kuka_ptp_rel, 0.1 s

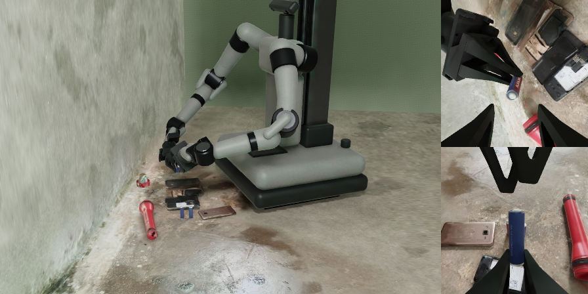R joints -26 32 -52 -71 20 -17 -51, 434 12 155, -1 90 -43, 100 2 0, 13. L joints -15 34 -21 -84 -36 -62 -52, 432 73 200, 1 -77 -64, -43 58 -69, 41. Camera 839 1715 882, -30 -89 -34, -95 32 0

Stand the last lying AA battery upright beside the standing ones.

R: GRIP(0.0)
L: PTP_REL {A1 -0.17, A2 0.49, A3 -0.67, A4 -1.24, A5 0.03, A6 1.70, A7 -0.82}
L: GRIP(41.6)
